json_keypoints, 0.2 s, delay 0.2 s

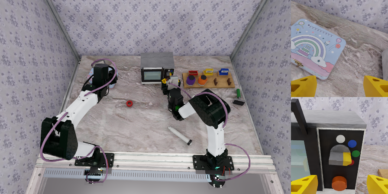R 442 -97 117, 100 6 -5, 6 -100 3, 54. L 410 256 202, 84 8 -53, 23 -95 22, 50. Camera -167 13 906, 53 4 -85, 3 -100 -2
{"right": {"points": [322.0, -104.5, 123.7, 439.3, -60.3, 116.5, 443.9, -133.7, 118.4]}, "left": {"points": [309.1, 247.0, 266.1, 418.3, 223.4, 210.2, 402.2, 289.5, 194.5]}}

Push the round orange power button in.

{"right": {"points": [308.3, -105.6, 127.2, 424.8, -59.1, 121.0, 430.7, -133.1, 122.6]}, "left": {"points": [309.0, 247.0, 266.2, 418.2, 223.1, 210.1, 402.0, 289.9, 194.3]}}
